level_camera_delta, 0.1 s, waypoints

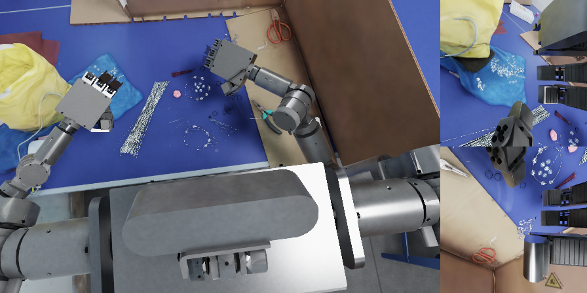R 23 767 387, 14 96 24, 52 13 -84, 36, tips -59 -68 135, -68 -112 134, -42 -127 131, -5 -90 64. L -348 742 276, -16 97 19, 13 -17 98, 22, tips -57 92 119, -57 117 115, -34 140 123, -11 105 32. Camera 910, 0 99 17, 100 0 0

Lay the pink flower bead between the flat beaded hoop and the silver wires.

done
